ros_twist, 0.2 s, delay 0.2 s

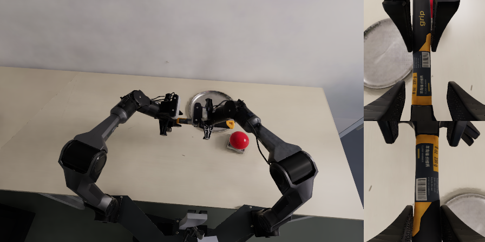R 344 -20 181, 22 50 -84, 97 -1 25, 27. L 332 57 210, 16 -67 -72, -97 4 -26, 44. Camera -112 27 959, 50 2 -86, 8 -100 2

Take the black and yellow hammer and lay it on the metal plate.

right_twist: {linear: {x: 0.000, y: 0.000, z: 0.000}, angular: {x: 0.00, y: 0.00, z: 0.00}}
right_gripper: {position: 0.000}
left_twist: {linear: {x: 0.008, y: -0.017, z: -0.036}, angular: {x: 0.00, y: 0.00, z: 0.02}}
left_gripper: {position: 0.043}
